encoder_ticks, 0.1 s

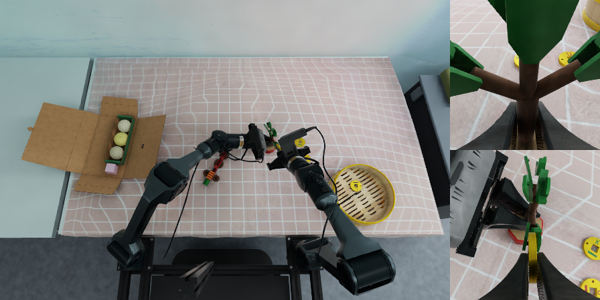R joints 15 74 -42 -2 22 -8, 327 -214 141, 61 14 -78, 38 -92 13, 5. L joints -39 141 -102 83 -38 -62, 397 -195 53, 14 -91 -40, -99 -15 0, 13. Camera 6 -21 1016, 35 0 -94, 0 -100 0
2214,2890,1573,2023,2300,1961,5,1603,3652,888,2994,1619,1346,13

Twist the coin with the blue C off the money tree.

2271,2886,1589,1781,2295,2051,0,1603,3652,888,2994,1619,1345,0
